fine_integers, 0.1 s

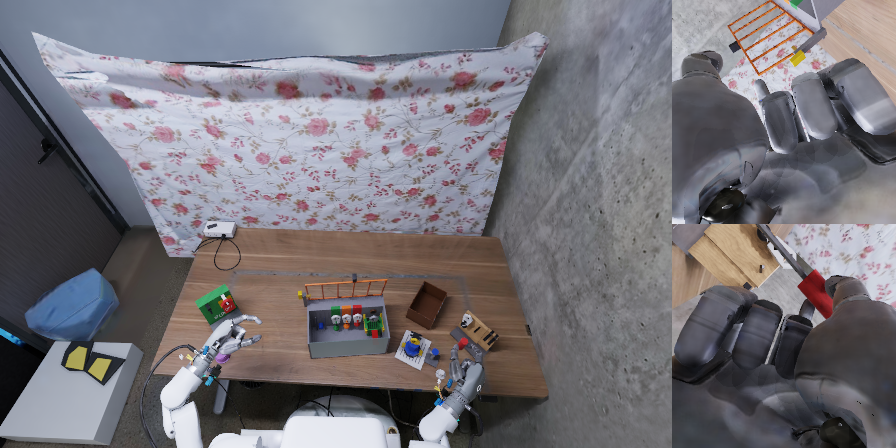R 367 -402 203, 96 8 -27, -9 100 -2, 18, tips -49 -147 232, -48 -174 232, -22 -137 133, -3 -139 130, 16 -145 125. L 360 254 302, 10 -96 -25, 97 15 -19, 40, tips -78 138 222, -77 188 222, -35 144 124, -15 144 123, 4 153 118. Camera -81 -19 1332, 65 3 -76, 3 -100 -2
36654,-40236,20335,-910,18433,465,1836,-4909,-14715,23192,-4797,-17437,23247,-2176,-13712,13330,-279,-13909,13013,1612,-14543,12460,36013,25364,30242,11771,15974,-11356,3966,-7753,13838,22150,-7689,18753,22177,-3512,14385,12407,-1529,14421,12336,444,15267,11751

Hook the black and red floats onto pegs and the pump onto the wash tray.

37030,-42577,19351,-501,18520,169,0,-4896,-14672,23196,-4773,-17359,23222,-2174,-13706,13338,-279,-13909,13013,1612,-14543,12460,36002,25363,30226,11777,15980,-11352,4130,-7742,13890,22148,-7661,18685,22170,-3511,14381,12413,-1529,14421,12336,444,15267,11751
